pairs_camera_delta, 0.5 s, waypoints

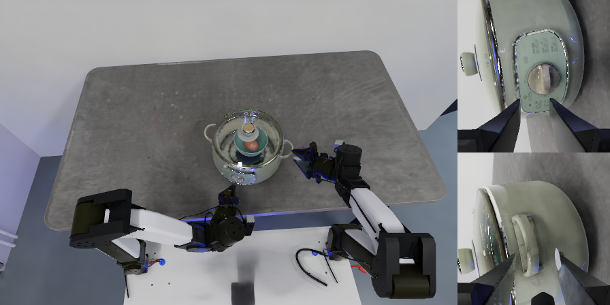R 217 11 904, -62 -32 71, 30 75 59, 35. L 10 116 854, 26 -64 73, -12 73 68, 26. Camera 908, -2 -51 -86

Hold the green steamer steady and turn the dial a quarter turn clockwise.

R: position x=+8 y=-6 z=-22 rotation rx=+1.6 ry=+0.1 rz=-0.6 grip=+1 | L: position x=+2 y=-1 z=-2 rotation rx=-0.1 ry=+0.5 rz=-0.8 grip=+1
